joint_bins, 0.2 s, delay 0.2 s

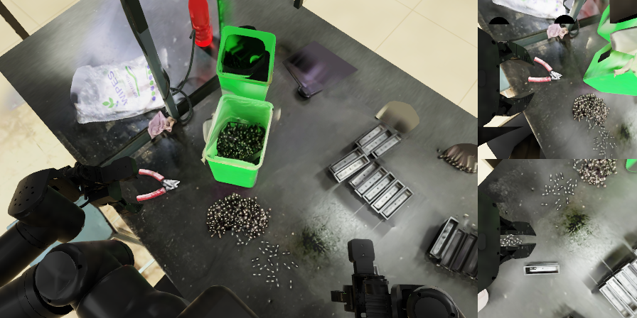R joints -81 -56 97 -117 -137 61 -58, 309 -186 60, 0 0 -100, 65 -76 0, 21. L joints 72 19 58 -159 -3 56 -63, 131 421 91, 28 -6 -96, -52 -85 -10, 74. Camera 145 39 991, 27 24 -93, 67 -74 0

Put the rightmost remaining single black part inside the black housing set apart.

134 146 131 116 118 96 107 50 128 128 128 128 128 128 128 177
